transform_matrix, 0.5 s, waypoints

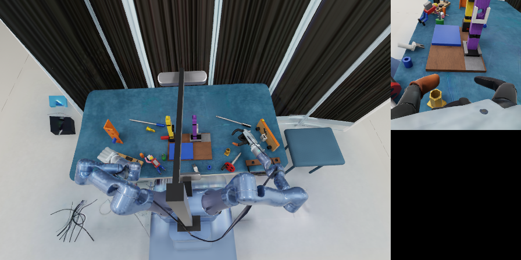R 379 -278 135, 7 92 -38, 100 -4 8, 49, tips 1 96 119, -9 136 137, -13 79 74, -29 85 66, -47 88 59. L 302 429 114, 24 -18 -95, 57 82 -2, 49, tips -1 96 121, 14 140 136, 23 76 91, 36 82 76, 55 87 71. Camera -157 -29 1265, 47 -2 -88, -5 -100 -1
right matrix: -0.054 0.996 0.070 0.379 0.384 -0.045 0.922 -0.278 0.922 0.076 -0.380 0.135; gripper: 0.049; thumb: 0.001 0.096 0.119; index: -0.009 0.136 0.137; middle: -0.013 0.079 0.074; ring: -0.029 0.085 0.066; little: -0.047 0.088 0.059
left matrix: -0.790 0.565 0.239 0.302 0.535 0.825 -0.184 0.429 -0.301 -0.017 -0.953 0.114; gripper: 0.049; thumb: -0.001 0.096 0.121; index: 0.014 0.140 0.136; middle: 0.023 0.076 0.091; ring: 0.036 0.082 0.076; little: 0.055 0.087 0.071

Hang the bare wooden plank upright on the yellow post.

right matrix: -0.052 0.996 0.070 0.376 0.390 -0.044 0.920 -0.285 0.920 0.076 -0.386 0.135; gripper: 0.056; thumb: 0.002 0.096 0.119
left matrix: -0.872 0.428 0.239 0.291 0.410 0.904 -0.122 0.446 -0.268 -0.008 -0.963 0.095; gripper: 0.057; thumb: -0.001 0.096 0.120; index: 0.014 0.139 0.136
